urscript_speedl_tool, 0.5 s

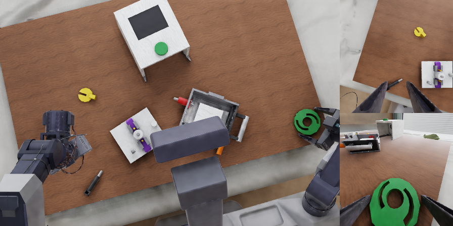R 436 1300 168, -59 71 39, 54 -1 84, 93. L -261 1153 59, -1 100 2, 83 -1 55, 36. Camera 1342, 0 99 15, 100 0 0

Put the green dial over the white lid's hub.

speedl(in_tool([0.000, -0.004, 0.000, -0.01, 0.00, 0.01]), a=5) # right
rq_move(147) # right
speedl(in_tool([0.000, 0.000, 0.000, 0.00, 0.00, 0.00]), a=5) # left
rq_move(158) # left
